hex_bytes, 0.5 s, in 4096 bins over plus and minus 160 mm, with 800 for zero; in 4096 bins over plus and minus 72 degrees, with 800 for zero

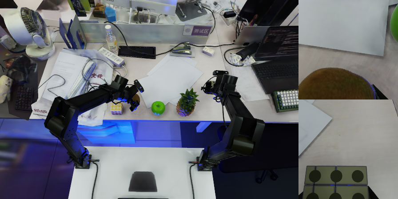R 379 821 508, 7 73 68, 99 0 -10, 57. L -66 864 445, 48 84 26, 51 -2 -86, 66. Camera 911, 2 89 46, 100 -2 0

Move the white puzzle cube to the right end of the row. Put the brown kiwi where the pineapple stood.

3D17B351C85A8117A7D367917FC8BF800802801B5C
